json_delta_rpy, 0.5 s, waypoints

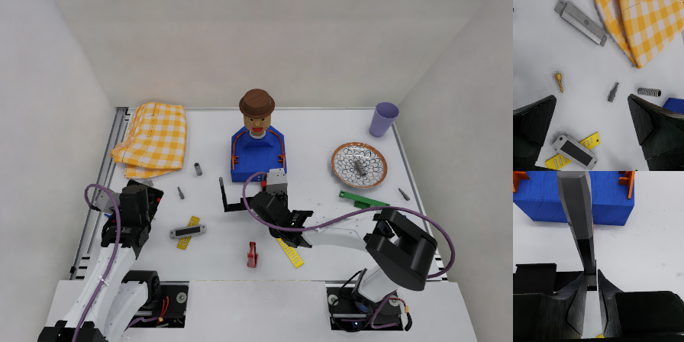R 287 -44 87, 88 10 -47, 12 -99 0, 12. L 255 346 103, 68 43 -59, 73 -45 52, 96. Camera -139 -17 935, 53 2 -85, 1 -100 -2

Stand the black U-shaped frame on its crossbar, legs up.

{"right": {"position": {"x": 8.4, "y": -20.2, "z": -15.3}, "rotation": {"roll": 2.3, "pitch": -11.8, "yaw": -6.3}, "grip": 0.00}, "left": {"position": {"x": 0.1, "y": 0.1, "z": 0.3}, "rotation": {"roll": 0.0, "pitch": -0.1, "yaw": 0.0}}}
